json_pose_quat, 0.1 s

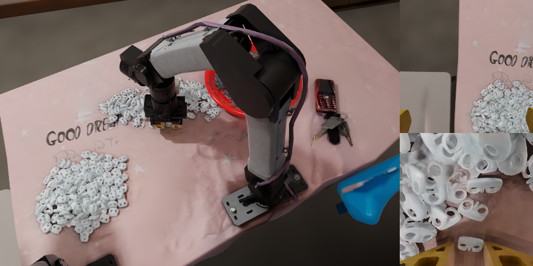R 269 -102 10, -1 1 -100, -44 -90 0, 22. L 282 272 305, 49 0 -87, 0 -100 0, 94. Camera -120 0 699, 42 -21 -88, -44 -90 0
{"right": {"position": [0.269, -0.102, 0.010], "rotation": [0.003, -0.974, 0.226, 0.008], "gripper": 0.022}, "left": {"position": [0.282, 0.272, 0.305], "rotation": [0.002, 0.967, 0.000, 0.254], "gripper": 0.094}}

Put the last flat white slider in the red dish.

{"right": {"position": [0.269, -0.104, 0.009], "rotation": [-0.001, -0.974, 0.226, 0.007], "gripper": 0.009}, "left": {"position": [0.281, 0.272, 0.305]}}
